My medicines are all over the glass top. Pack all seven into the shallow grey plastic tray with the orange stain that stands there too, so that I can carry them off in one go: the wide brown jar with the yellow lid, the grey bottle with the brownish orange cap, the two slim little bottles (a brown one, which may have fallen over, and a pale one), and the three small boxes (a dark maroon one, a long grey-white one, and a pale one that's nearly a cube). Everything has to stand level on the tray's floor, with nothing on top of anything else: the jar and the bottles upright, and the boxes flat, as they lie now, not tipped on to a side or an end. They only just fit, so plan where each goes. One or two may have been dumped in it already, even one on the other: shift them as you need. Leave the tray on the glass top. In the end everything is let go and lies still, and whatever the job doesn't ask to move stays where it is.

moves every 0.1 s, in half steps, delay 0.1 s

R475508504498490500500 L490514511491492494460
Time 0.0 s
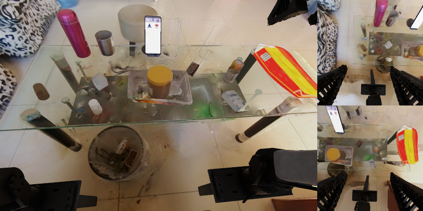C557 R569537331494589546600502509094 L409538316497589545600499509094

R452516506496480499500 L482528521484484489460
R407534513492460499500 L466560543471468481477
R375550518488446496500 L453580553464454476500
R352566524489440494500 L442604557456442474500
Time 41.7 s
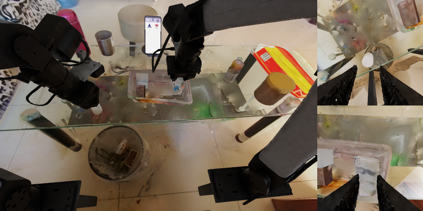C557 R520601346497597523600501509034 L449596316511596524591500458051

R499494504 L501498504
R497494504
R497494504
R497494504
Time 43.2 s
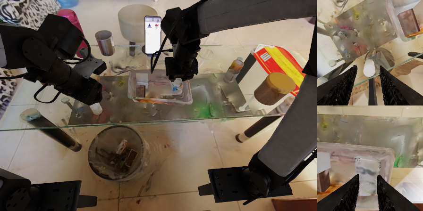C557 R519604348498597523600500508034 L451599321513595528591500458051

R503534496 L493546481493500503500
R508536489498500500490 L496530489
R506530491 L499520496
R505522495 L499518496
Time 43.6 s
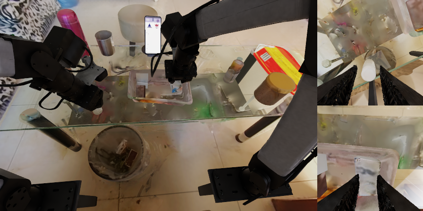C557 R519607348498597524600500508034 L450603320513595527591500458051

R505516495 L497520491493500503500
R505514495 L497520491493500503500
R505516495 L495518491493500503465
R505512495 L497512491496500501465
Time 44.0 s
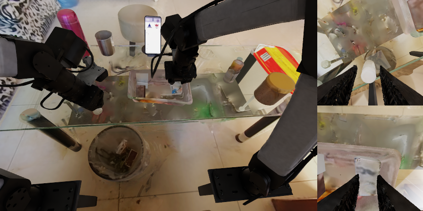C557 R519608348498597523600500508034 L450604320513596526591499458043

R502506498 L497506495498500502481
L499504496498500502492
L499504496498500502492
L499504496498500502492
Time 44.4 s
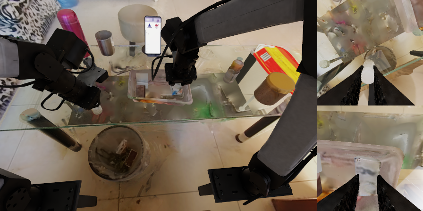C557 R520609347498597523600500508034 L450605319513596526591499458023

L499504496
L499504496
L499504496
L499504496
L499504496
L499504496
L499504496
L499504496
R498500500500500502514 L499504496
R500500500500500502508 L499504496
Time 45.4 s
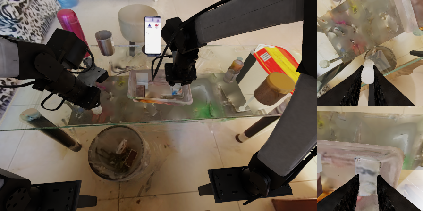C557 R519609347498597523600500508037 L450605319513596526591499458023

R500500500500500500505 L499504496
L499504496
L499504496
L499504496
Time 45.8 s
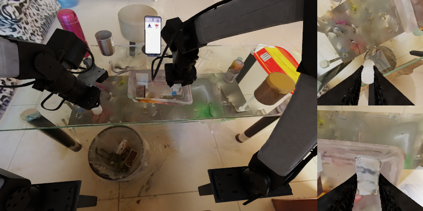C557 R519609347498597523600501508043 L450605319513596526591499458023

L499504496
L499494496
L499486496
R500484502 L499470496
R500472502 L498456498
R500452502 L508432503500504500490
R499432504 L518408515504506499490
R513404508 L552392541509514497490
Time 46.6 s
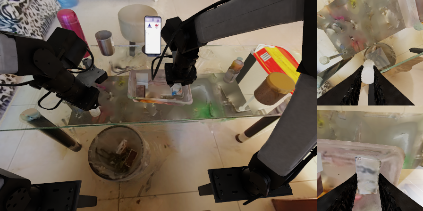C557 R519608347498597522600500508043 L449603318511597521591499458023

R529386507 L581392552509520497490
R577376513 L619412566507528497490
R617376517500498500500 L636440571500530500490
R653394517498498500516 L646464575500528500490
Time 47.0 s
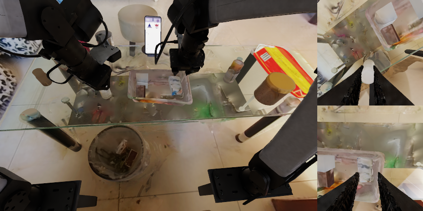C557 R525595351497597525600502506043 L463590328515596523585499447023

R667408518498494500516 L649472580502524498490
R668432514500490500510 L649482580502520498490
R663446517502486502500 L648488584502518498490
R643470516504482501500 L637498576502514498490
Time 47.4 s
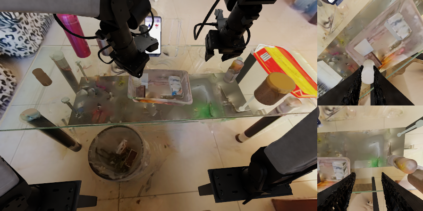C557 R555584357499597526600501500058 L488590342518596520576499435023

R623484518508480501500 L623506563502512498490
R575508514506480501500 L587510539500506498490
R540524515504480503500 L559508524
R510524516504484503500 L527496509
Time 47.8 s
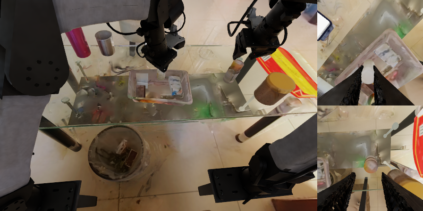C557 R577583358499596527600500502058 L508597353519596519571500430023

R496520512502488502500 L515482505
R490510509502492502500 L512472504
R492506509504494503500 L513470504
R493506507502494502500 L513470504
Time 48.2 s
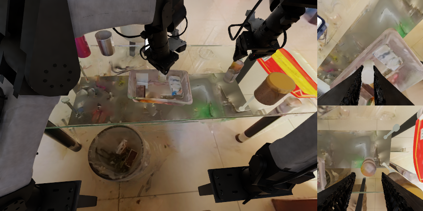C557 R577585359498596528600500506058 L508598353518597517571499430023

R493506507501496504500 L512476504
R495504505 L508486499
R497504504 L504490499
L502494500
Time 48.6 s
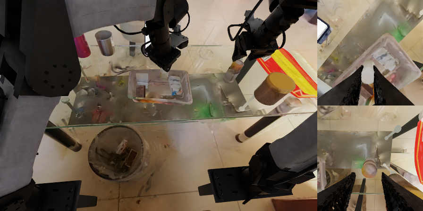C557 R576586360497596528600501508058 L510596354520596519572499430023

hold
hold
hold
R504508511502500498500 L501510506502502498490
R509516522 L502522512505502497490
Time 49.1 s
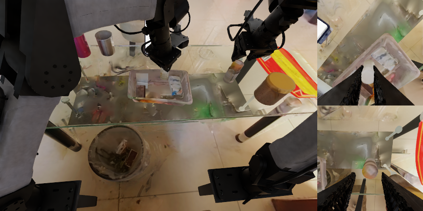C557 R576586360496596528600502508058 L510595354520596519572499430023

R509530522 L504534511
R507538517504500499500 L503546509
R504536503502500498500 L501544504502502500490
R501532492500500500500 L502540502500502500490
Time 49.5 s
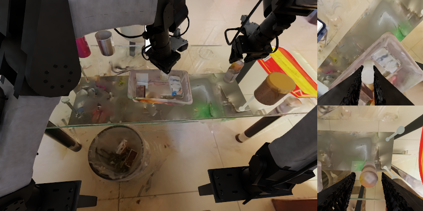C557 R576591362496596528600502509058 L510599354520596519572499430023

R501518494 L504528503
R502508498 L502528500
R504500503 L500528500
L500528500
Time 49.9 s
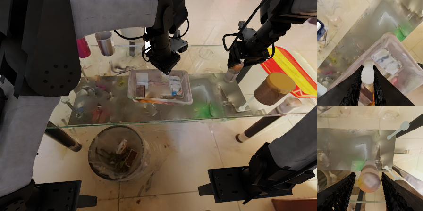C557 R576594361496596528600502509058 L510600354520596520572499430023

L500528500
L500528500
R502500498500502500472 L498524500
R502500498500502500472 L500516500
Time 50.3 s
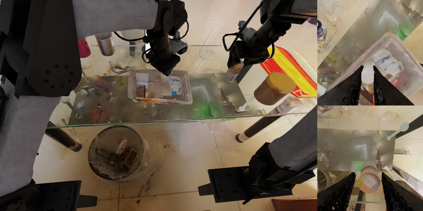C557 R576594361496596528600502509052 L510602354520596519572499430023

R502500498500502500484 L500506502
R502500498500502500492
R502500498500502500492
R502500498500502500492
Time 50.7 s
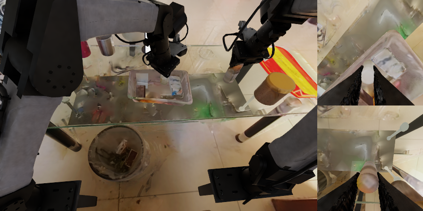C557 R576594361496596528600502509039 L510603354520596519572499430023

hold
hold
hold
hold
R500492498 L500498500500500500515
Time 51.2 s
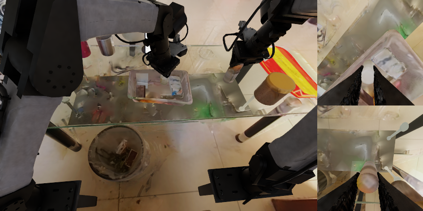C557 R576594361496596528600502509039 L510604354520596519571499430023

R502484498 L500498498500500500515
R500470498 L500498498500500500512
R502458498
R489442492500498498490 L500484500
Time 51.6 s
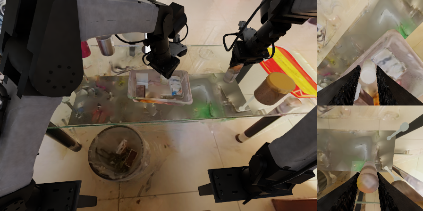C557 R576594361496596528600502509039 L510604354520596519571499430037

R477426490502494498490 L500468500
R441412474502482498490 L500448500
R410402457504474499490 L500426500
R370402440504460499490 L482424499500496500500
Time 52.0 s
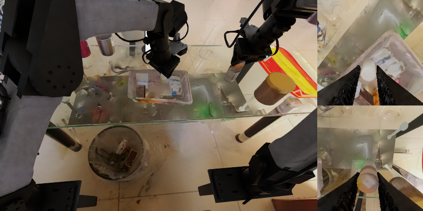C557 R574590359495596527599502511039 L510601354520596519571499430037

R354412427504452499490 L459434493
R350436414500448498490 L413446486497488504500
R354458405494446497490 L375438485500482502500
R356476401492444497490 L339426493505474497516
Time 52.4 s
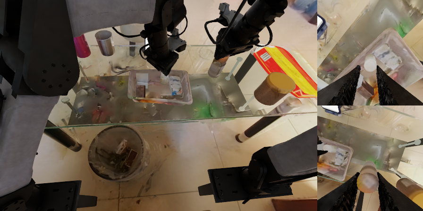C557 R546577349486595529592501539039 L502598350515598514573499432037

R360482404494442497490 L330418510513470492516
R381496413496448497490 L331428514516470490509
R399504426498454498490 L336442511515470492500
R434514448500468498490 L339456508513468494500
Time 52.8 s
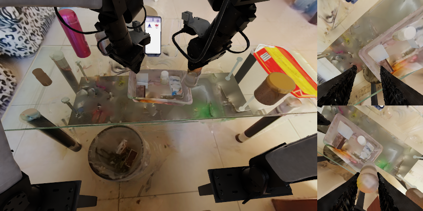C557 R527578337481596522579502561039 L475592350512598517583499445053

R459518465502478498490 L337462503511466494500
R478506486506488501490 L337462503511464494500
R484492499508492503490 L338462501513462494500
R485480506510494504490 L338466501513460496500
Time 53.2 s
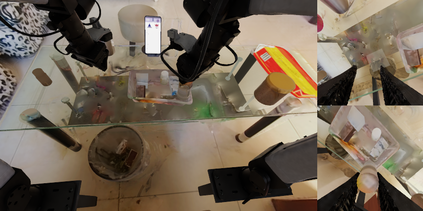C557 R522584331481597516573503568039 L447592349508598520593500464053

R485478506510494504490 L338470499513460496500
R488478502508494503490 L336476499512460498500
R488480502508494503490 L336480497512460498500
R488480502508494503490 L350484497512464498500
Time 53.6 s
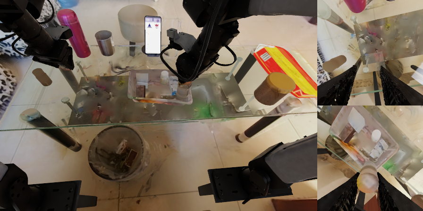C557 R521584331480597517573503569039 L418592348503597522599500488053

R491482503508496503490 L364488500512468498500
R493484503506496501490 L404498504510478500500
R497490506 L434508507508486499500
R499494506 L469508513506496499500
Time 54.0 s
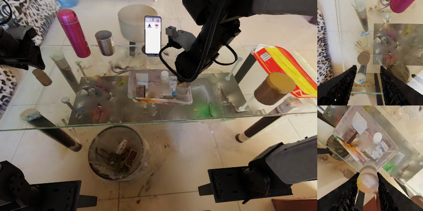C557 R520582331479596518571502570039 L396592346498597526600501508053

R499494506 L486506512
R499496504 L494500509
L495496507
L495498505
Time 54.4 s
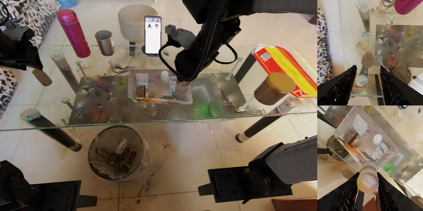C557 R520581331478596519570502571039 L394593347497596526600501508053

L495498505
L495498505
L497498504
hold
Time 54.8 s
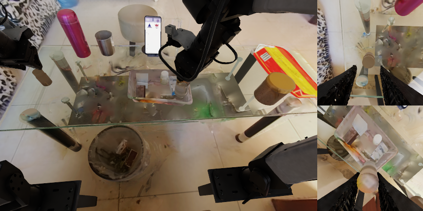C557 R519581331478596519570502571039 L394593347498596527600500508053

L500498502
L500496502
L500496502
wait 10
R493512507502500502490 L493506515
R488524512 L489516529502498500500
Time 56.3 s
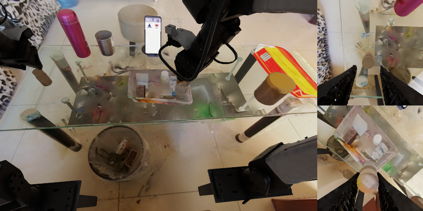C557 R520581331479596519571501571039 L394593348498596528600500508053

R486540514504500503490 L489538529504498501500
R488554510 L493556519
R493564503 L500558500500500500500
R496566499 L507562483494500497500
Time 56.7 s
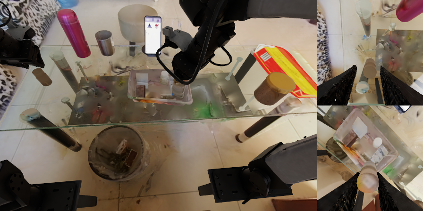C557 R518584333477595521570501572039 L392596352497595530600500508053

R499558496496502499490 L508548479492500497500
R503552492494502499490 L505534485
R505540493494504499490 L504522488
R505532493 L504520488
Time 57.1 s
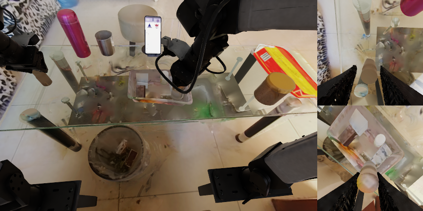C557 R517590332478595520569501572039 L393601351498596529600500508053

R505526493 L504522487
R505526493 L504522487
R505526493 L504520487496500497466
R505522493 L502514490498500500466
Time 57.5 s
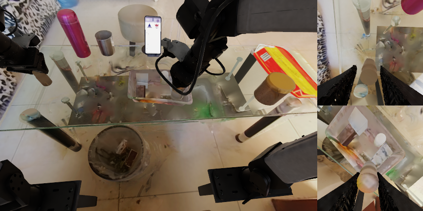C557 R518591332478595520570501572039 L393602350498596528600500508045

R503512496 L501506496500500500481
L500504498500500500492
L501504496498500500492
L501504496498500500492
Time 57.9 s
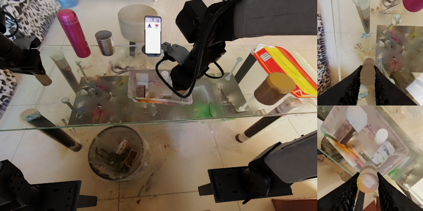C557 R518593332479596519571502571039 L393603350498596528600499508027

L501504496
L501504496
L501504496
L501504496
L501504496
L501504496
L501504496
L501504496
R500500500500498500515 L501492496
R500500500500498500515 L501480496
R500500500500498500512 L501464496
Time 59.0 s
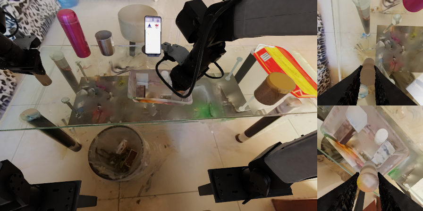C557 R518593332479596519571502571047 L393603350498596528600499508027

L501446496
R498484498 L518432499500506500490
R498468498 L538420504502512500490
R498442500 L584414508504530501490
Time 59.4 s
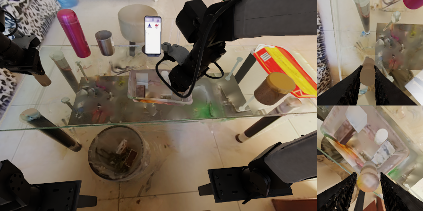C557 R518593332479596519571502571053 L393602349499597525600499508027

R498418502 L626406511506544501490
R516414503502506500500 L668404514510560502490
R539426494500512500500 L684406514510568500490
R587442488498528498500 L687416509510570500490
